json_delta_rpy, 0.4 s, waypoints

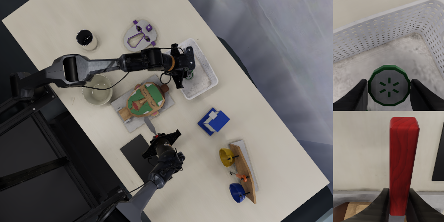R 289 -158 80, 1 37 -93, -100 6 2, 14. L 541 -9 121, 48 -27 -83, -49 -87 0, 37. Camera 348 -131 1175, 3 3 -100, 80 -60 0

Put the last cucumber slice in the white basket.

{"right": {"position": {"x": -0.1, "y": -0.1, "z": 0.0}, "grip": 0.00}, "left": {"grip": 0.53}}
